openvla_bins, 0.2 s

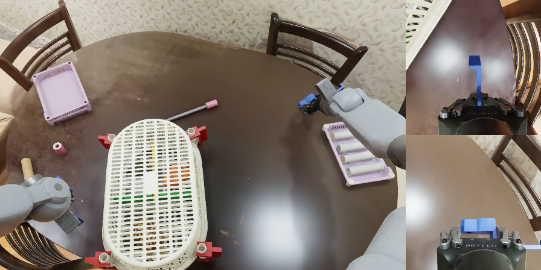R 391 -123 1197, -8 -14 99, 81 -58 -1, 65. L -430 223 977, -26 27 93, -68 63 -37, 7. Camera 1026, 0 -53 -85

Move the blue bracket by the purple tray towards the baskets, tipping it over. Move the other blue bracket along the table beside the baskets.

123 131 125 137 124 75 60 138 147 115 125 116 105 0
